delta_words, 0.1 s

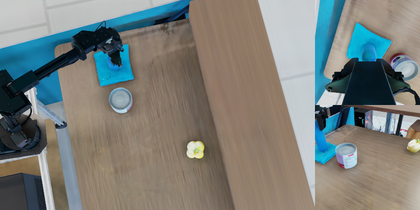R -127 1213 389, 0 100 0, 60 0 -80, 33. Camera 1318, 0 98 20, 100 0 0

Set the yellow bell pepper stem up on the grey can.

R up 28 tipaway 0 open 1
